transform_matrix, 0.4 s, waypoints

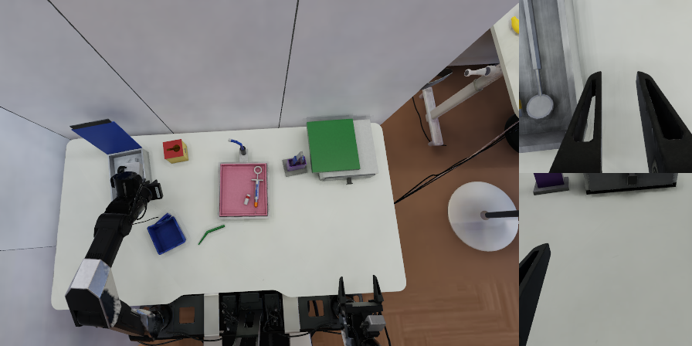R 120 -335 110, 100 -3 -3, -3 -100 -7, 97. L 454 300 89, 57 2 -82, 4 -100 0, 24. Camera 286 -58 960, 20 0 -98, -5 -100 -1
right matrix: 0.027 -0.033 0.999 0.120 -0.071 -0.997 -0.031 -0.335 0.997 -0.071 -0.029 0.110; gripper: 0.097
left matrix: 0.823 0.041 0.566 0.454 0.036 -0.999 0.020 0.300 0.566 0.004 -0.824 0.089; gripper: 0.024

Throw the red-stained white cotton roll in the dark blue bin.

left matrix: 0.821 -0.053 0.568 0.439 -0.045 -0.999 -0.030 0.232 0.569 -0.001 -0.823 0.095; gripper: 0.035
